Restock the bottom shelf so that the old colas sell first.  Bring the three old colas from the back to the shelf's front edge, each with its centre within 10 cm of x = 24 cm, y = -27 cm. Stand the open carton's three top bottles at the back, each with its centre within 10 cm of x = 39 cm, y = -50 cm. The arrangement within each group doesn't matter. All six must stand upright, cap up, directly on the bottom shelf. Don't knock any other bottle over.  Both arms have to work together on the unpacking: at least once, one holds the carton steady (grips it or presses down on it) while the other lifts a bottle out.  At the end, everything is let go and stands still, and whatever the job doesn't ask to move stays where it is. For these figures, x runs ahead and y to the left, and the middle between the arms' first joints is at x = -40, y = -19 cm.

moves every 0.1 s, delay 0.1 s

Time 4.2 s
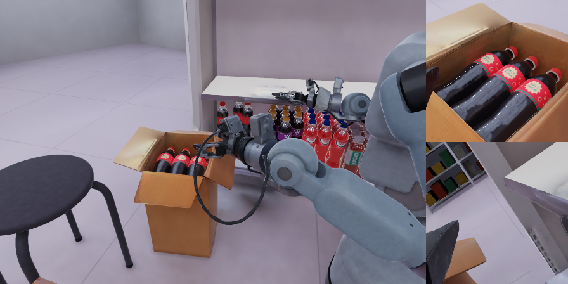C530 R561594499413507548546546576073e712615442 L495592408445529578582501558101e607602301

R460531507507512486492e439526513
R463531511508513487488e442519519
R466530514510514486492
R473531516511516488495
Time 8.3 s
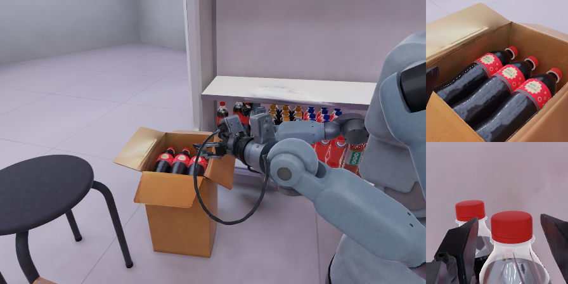C530 R550630573490490599599500510038e642619471 L495592408445529578582501558101e607602301

R500499500500500500472
R500499500500500500472
R500500499500500500472
R500492499
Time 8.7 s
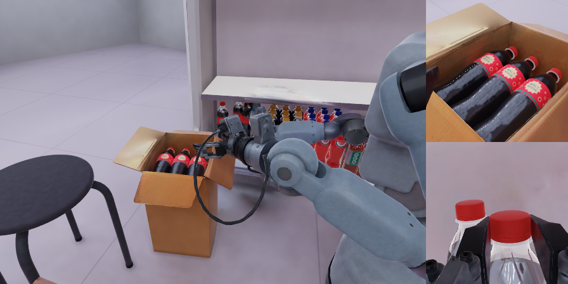C530 R550630573490490599599500510029e642619471 L495592408445529578582501558101e607602301

R500483500
R500485500
R500488501e504498509
R500494501e503498508
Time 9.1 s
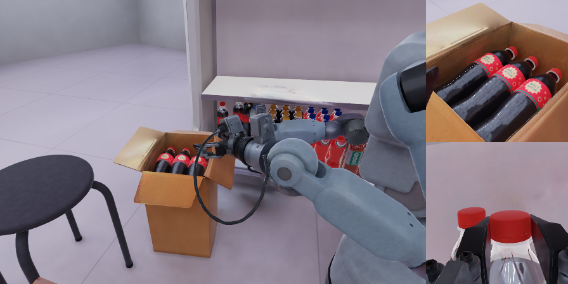C530 R550627573489491599599500511029e643619471 L495592408445529578582501558101e607602301

R498491501
R497491500
R498493500
R498493500
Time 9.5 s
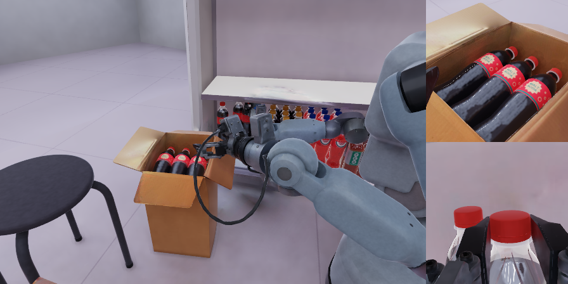C530 R550628573490492599599500510029e644619473 L495592408445529578582501558101e607602301

R498493500
R495493499501498501490e501500500
R486494496501494501490e502501498
R476497490500490501490e503503494
R468500485500486500490e504505491
R459499477500482501490e505506487
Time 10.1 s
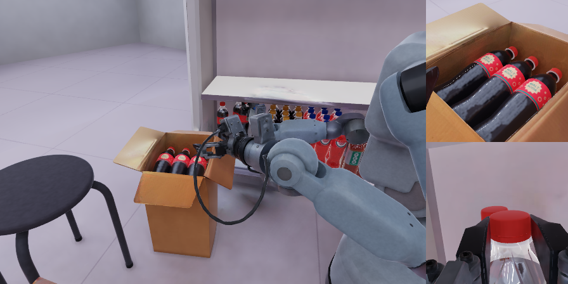C530 R545627572482492598598500518029e644619472 L495592408445529578582501558101e607602301

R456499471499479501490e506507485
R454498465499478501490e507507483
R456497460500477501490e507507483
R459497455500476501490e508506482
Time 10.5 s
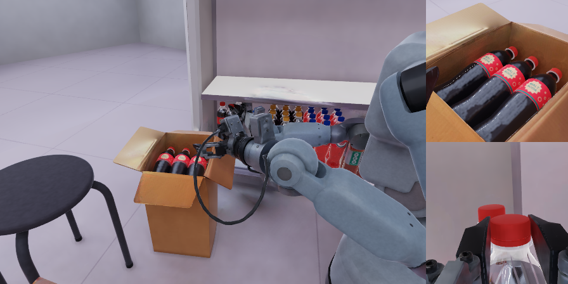C530 R523627558450492586586500551024e647622465 L495592408445529578582501558101e607602301

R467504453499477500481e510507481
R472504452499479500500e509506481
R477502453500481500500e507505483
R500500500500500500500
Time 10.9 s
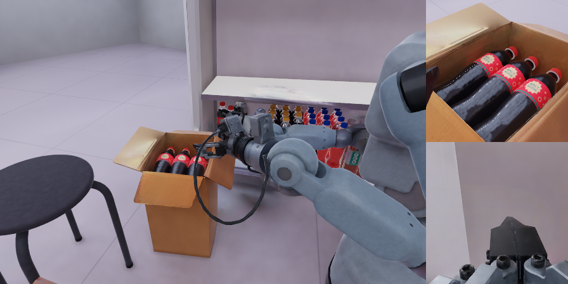C530 R507626538424490564565500576000e649624459 L495592408445529578582501558101e607602301

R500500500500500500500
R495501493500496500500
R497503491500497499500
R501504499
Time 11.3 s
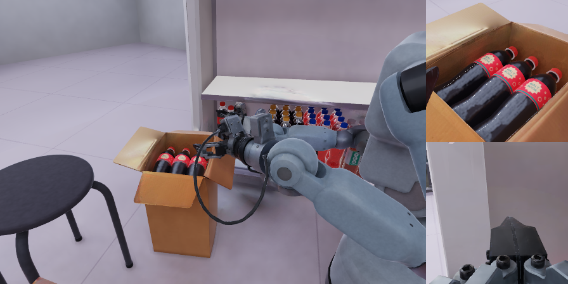C530 R506625536422490561562500579000e649625457 L495592408445529578582501558101e607602301

R501504499
R501504499
R501504499
R507507502500502500519
R512510504500504501519
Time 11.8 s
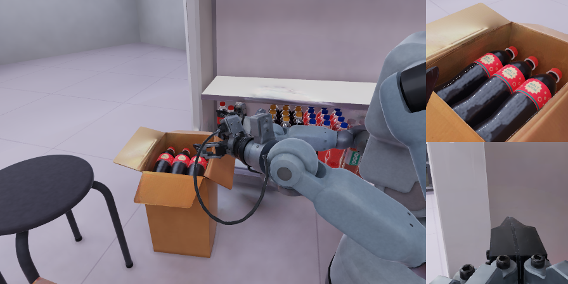C530 R506625535422490562562499578001e650625457 L495592408445529578582501558101e607602301

R523515509500507501535e513501509
R530518512501510501524e517501513
R534516513502510500533
R533514511500510500523
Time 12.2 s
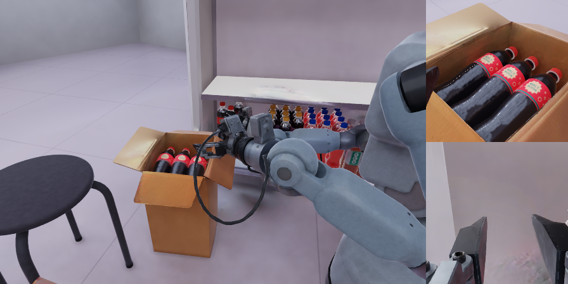C530 R515629540429487569570500571034e654625459 L495592408445529578582501558101e607602301

R535509515499510500514e517500509
R535504517499510500500e519499516
R525499511500507499500
R515499505499505499500
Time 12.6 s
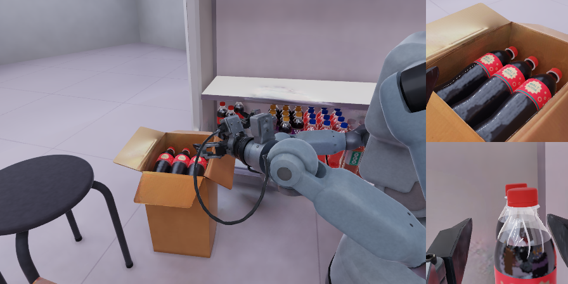C530 R530633546440488579580500560056e660625462 L495592408445529578582501558101e607602301

R508500502e506498509
R504500502e504498511
hold
R498499499
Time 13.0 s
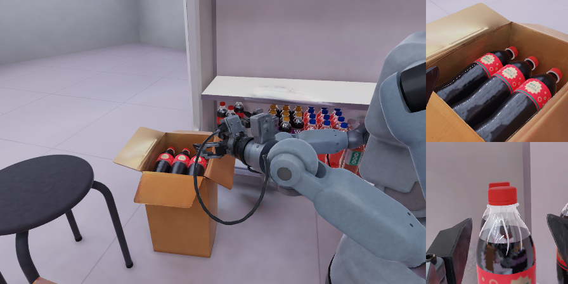C530 R534633547444489582582500557056e663625464 L495592408445529578582501558101e607602301

hold
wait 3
R494496509e492500496
R482489525e472500487
R475489537e456499480
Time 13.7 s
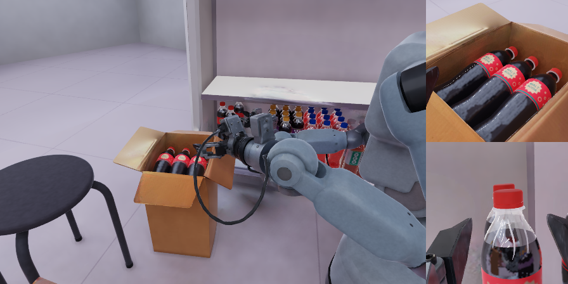C530 R532632547443489582582500557056e662625463 L495592408445529578582501558101e607602301

R483497533498502500500e461497483
R496505519497502499500e481498492
R501505507
R501502502
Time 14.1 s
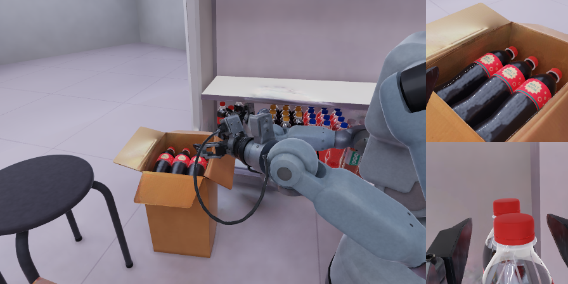C530 R525629558444490582582500557056e649624457 L495592408445529578582501558101e607602301

hold
hold
hold
R500500501500500500460
R500500501500500500460
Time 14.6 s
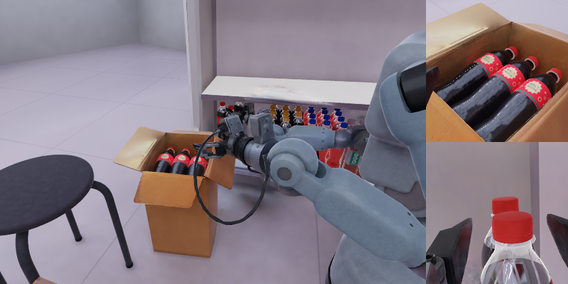C530 R525630558444491582582500557051e649624457 L495592408445529578582501558101e607602301

R500500500500500500460
R500500500500500500472
R500500500500500500472
R500500500500500500472
